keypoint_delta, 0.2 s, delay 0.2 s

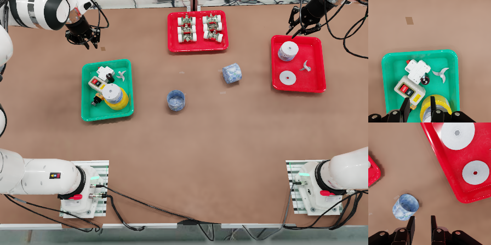R 423 772 635, -34 93 -9, 81 24 -54, 26. L -419 784 603, -2 100 2, 100 2 8, 32. Camera 1051, -3 95 31, 100 3 0

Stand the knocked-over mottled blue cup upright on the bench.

R423621521468477488436467468 L546616496501499498510501495
